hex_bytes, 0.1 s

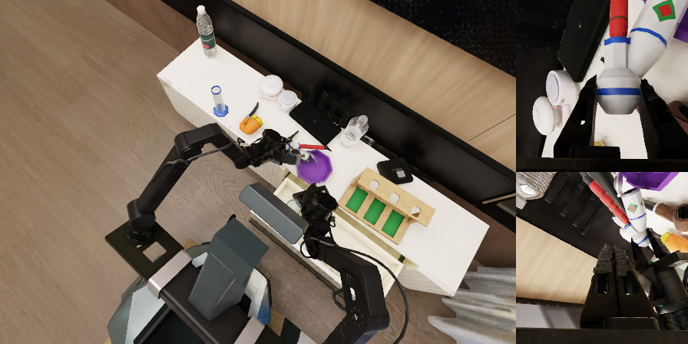R 184 823 239, 23 53 81, -83 54 -11, 0. L 117 892 418, 65 57 51, -10 73 -68, 34. Camera 1140, 0 94 33, 100 0 0

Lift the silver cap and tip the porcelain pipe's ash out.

800800800800800800FFF8497DB7F77C876B8ACFFF
